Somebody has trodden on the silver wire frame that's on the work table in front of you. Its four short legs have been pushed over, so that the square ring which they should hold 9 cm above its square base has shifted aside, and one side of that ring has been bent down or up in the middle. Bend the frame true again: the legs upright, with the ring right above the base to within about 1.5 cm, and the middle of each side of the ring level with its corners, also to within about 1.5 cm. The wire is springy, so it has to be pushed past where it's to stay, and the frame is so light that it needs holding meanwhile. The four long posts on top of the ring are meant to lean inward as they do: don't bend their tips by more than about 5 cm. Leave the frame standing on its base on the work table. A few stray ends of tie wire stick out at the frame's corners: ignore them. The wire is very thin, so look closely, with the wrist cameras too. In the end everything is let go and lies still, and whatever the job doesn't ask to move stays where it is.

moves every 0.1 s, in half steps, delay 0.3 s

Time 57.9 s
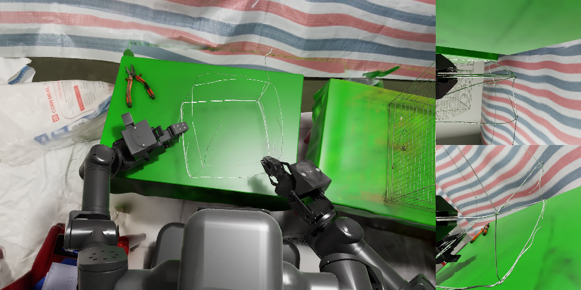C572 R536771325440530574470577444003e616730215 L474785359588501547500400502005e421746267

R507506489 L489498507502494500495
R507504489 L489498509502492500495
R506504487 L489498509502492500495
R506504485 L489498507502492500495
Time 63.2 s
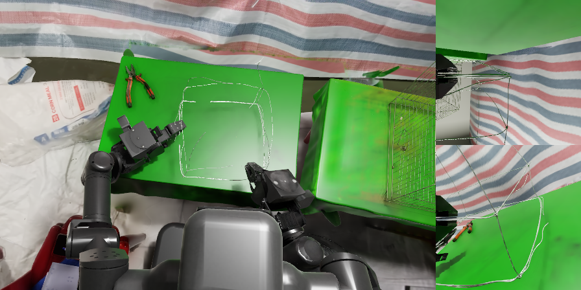C572 R523770321459541581470578445003e599744211 L471786361584501554501400500005e421748263

R501500496500498502497 L505500495
R505498493500494504497 L505500495
R509498491503490506497 L503500496
R507498493502494504497
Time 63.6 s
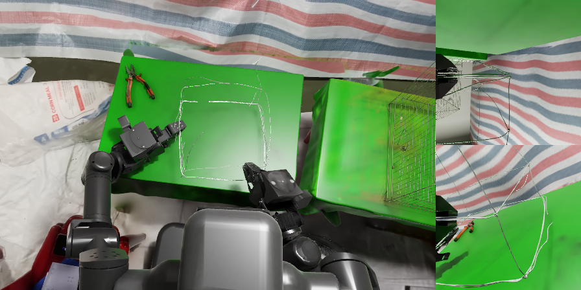C572 R522769321458540581469578445003e599744211 L472786361584501554501400500005e421748263

R508502497
R504502500
R504502500
R504502501
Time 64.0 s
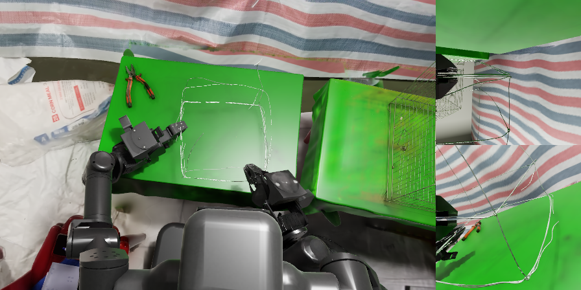C572 R523769319453538580469577445003e602741210 L473786360585501553500400500005e421748263

R504502501
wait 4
R505498489502492502497
R505494479507484505497
R509494473507482507497
R511498474505486505497 L497502504
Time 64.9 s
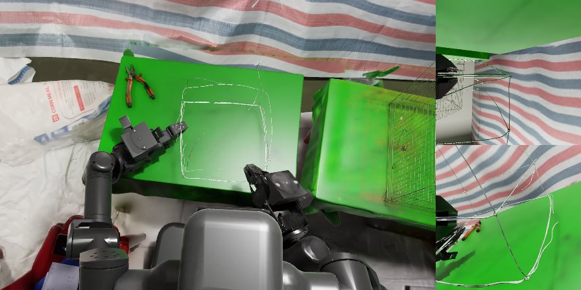C572 R523768318449536578470578445003e605738210 L473785359585500553500400501005e421748263

R510502481504490501497 L495502505
R503504490 L495502505
R501504496 L495502507
R498504502496504499497 L493500507
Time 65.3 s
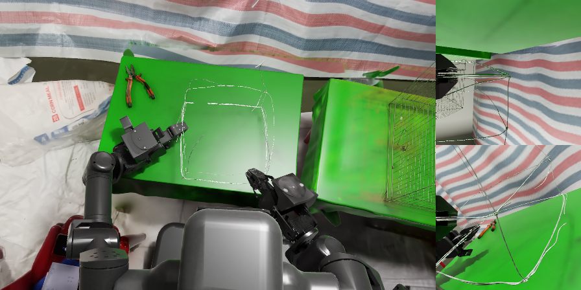C572 R524767314442531575472579446003e611733209 L473785359585500552500400501005e421748262

R497506508494510497497 L493500507
R493502509494512497497 L495498507
R491500507494512497497 L495498505
R489500509494512497497 L495498505
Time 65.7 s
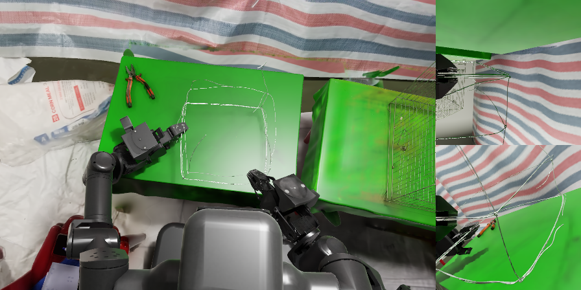C572 R525768315445533576472579445003e611734209 L473786359585501552500400501005e421748262

R489500509496510499497 L497498504
R490498503
R494498499
R496498499
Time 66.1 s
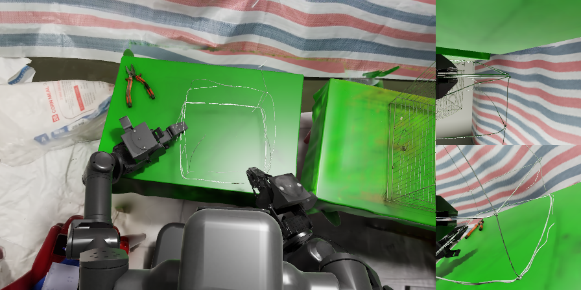C572 R524769317453538579470578445003e605738209 L472786360585501553500400501005e421748262

R496498499
R496498499
R496498499
R496498499
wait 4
L502500498500500500525
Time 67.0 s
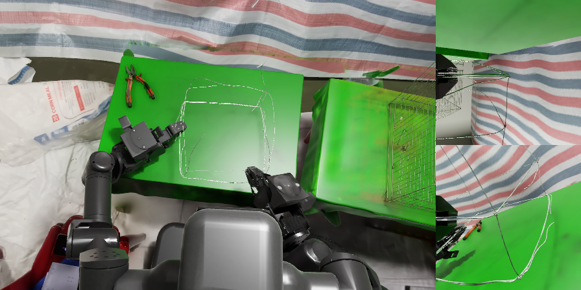C572 R524769317453538580469578445003e604740209 L472786360584501553501400500005e421748263

L502500498500500500525
L502502498498500498520
R502500504 L500504498498500500506
hold
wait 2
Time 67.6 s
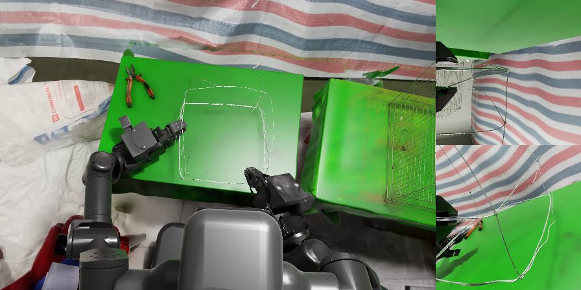C572 R523769317452538579469577445003e604740209 L473786360585501553500400501028e421748263

hold
L474502483
L448500468
L448500470
R499512506500502496497 L454494469
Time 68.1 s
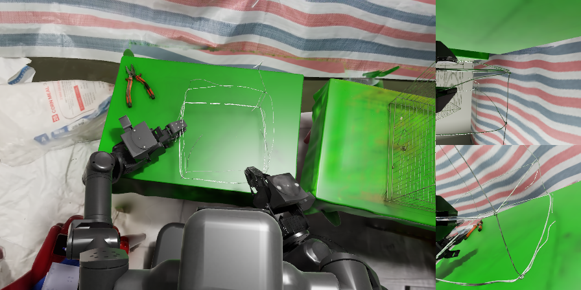C572 R523769317453538579469577445003e604740209 L471785359585501553500400501029e420748261

R496524513499504492497 L449488462
R493524509499502492497 L452492470
R488534516501504490497 L456482471
R487548524500506486497 L453470466
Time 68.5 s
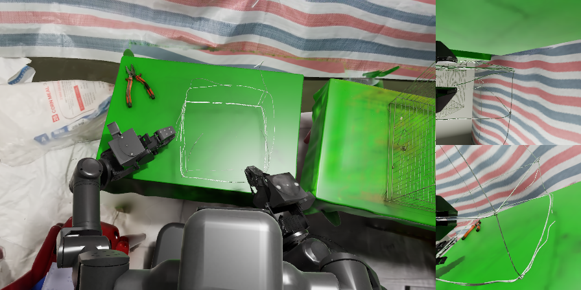C572 R523771319455540580471578445003e601742210 L459785351584501554501400501029e414747255

R486544520499506488497 L456474473
R490540515499504490497 L480488486
R490542513499504492497 L498498496
R493532507
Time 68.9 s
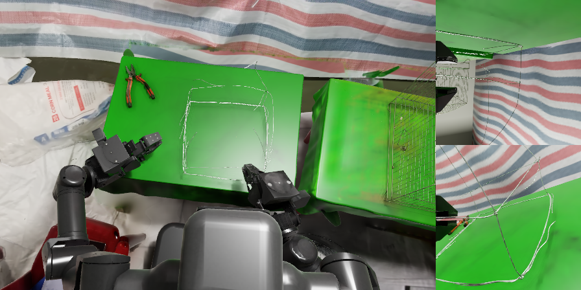C572 R522778322461543582475581446003e596746212 L451780346584501554501400501029e409746251

R496522502501500490497
R500524502502500484497
R500528498501500476497e476510503
R500526498502500469497e472512503
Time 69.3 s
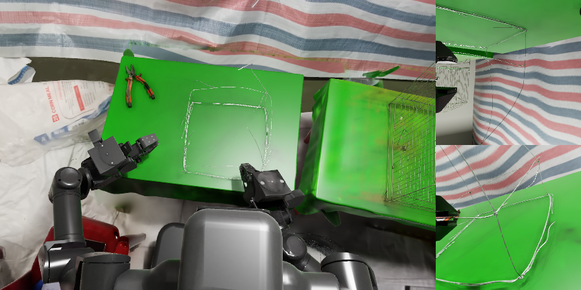C572 R521784324465544583479582447003e592749215 L451780346584501554501400501029e408746249

R500528496500500468497
R501530494498500470497
R501526494498500480497 Le490494499
R501526494498500482497 Le490494499
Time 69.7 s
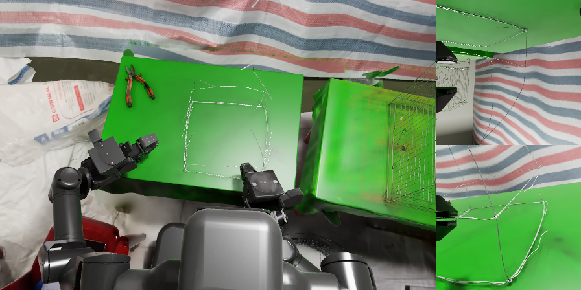C572 R521788325476548584497587450003e588751216 L451780346584501554501400501029e408745249

R503526494497500478497
R503528494497502476497
R503524494496502486497
R501522492497500488497
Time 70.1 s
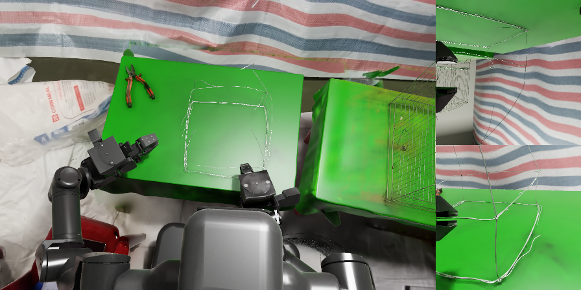C572 R521790325482549585508587451003e585752218 L451780346585501553501400501029e407745249

R501524492496500484497
R501522492497500488497
R501518492496500497497
R501516492
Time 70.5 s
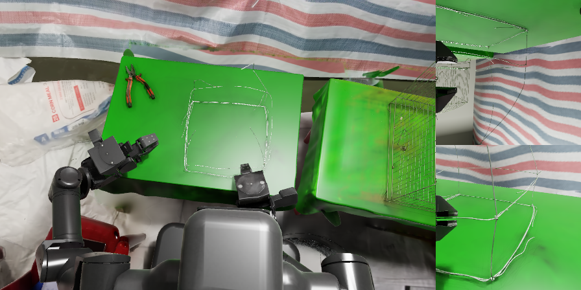C572 R522792326488550586516586452003e583753219 L451780346585501553501400501029e407745249

R501514492
R501514492
R501514492
R501514492
R501514492
R501514492
R501514492
R501514492
R501514492
R501514492
R501518492495500493498
R503522492496500486497
R503520492497500490497
R501516492
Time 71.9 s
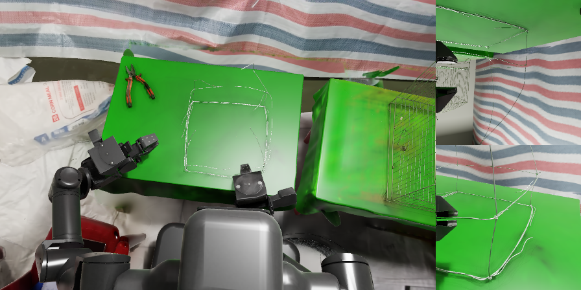C572 R522792326490551586518586452003e582754220 L451780346585501553501400501029e407745249

R499504494495500511497
R498494496497500523497
R498484498498500529497
R498478500498502529497
